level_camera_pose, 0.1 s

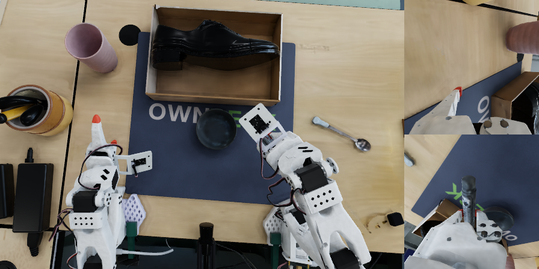R 129 472 43, -11 91 40, -77 18 -61, 19. L -186 508 53, -2 73 69, 10 -68 72, 115. Camera 555, 1 99 12, 100 -1 0
R532618261489591540423518439019 L453627263498573569510432572115

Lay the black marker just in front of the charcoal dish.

R526619258485592537433517428000
